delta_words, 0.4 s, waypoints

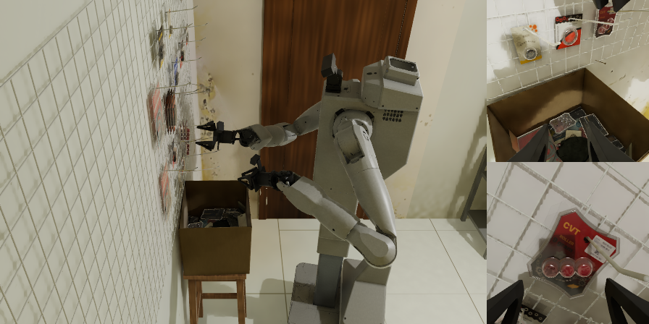R -193 997 1664, -99 -10 -4, 2 -54 84, 71. L -5 1108 1504, -84 28 47, 49 1 87, 32. Base. Camera 2355, 0 56 83, 100 0 0

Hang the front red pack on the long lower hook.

R left 20 down 1 tipaway 1 ccw 1 tipleft 1 open 1 L right 0 tipaway 0 close 1 B500500500
